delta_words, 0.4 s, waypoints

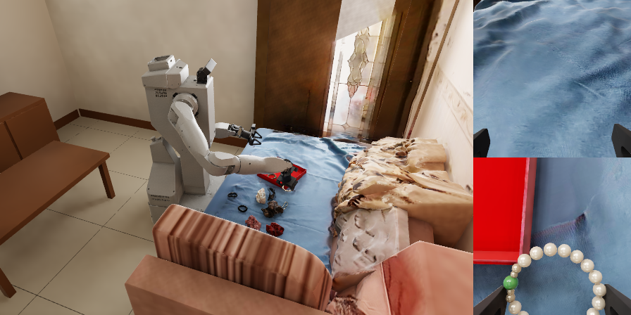R 316 1253 1503, 19 95 25, 78 1 -63, 71. L 178 1229 2024, 93 34 -13, -15 2 -99, 89. Base. Camera 1302, 0 56 83, 100 0 0

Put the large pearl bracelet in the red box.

R right 2 up 22 away 41 tipaway 1 tipright 1 close 6 B500500500
